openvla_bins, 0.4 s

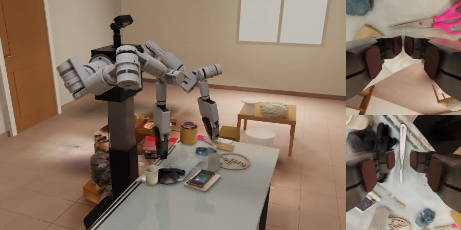R -61 219 1776, -1 94 35, -31 -33 89, 41. L 261 154 2103, 22 88 43, -44 -31 85, 20. Camera 895, 0 -94 -34

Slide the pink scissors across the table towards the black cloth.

128 128 128 128 128 128 103 128 130 128 128 128 128 49
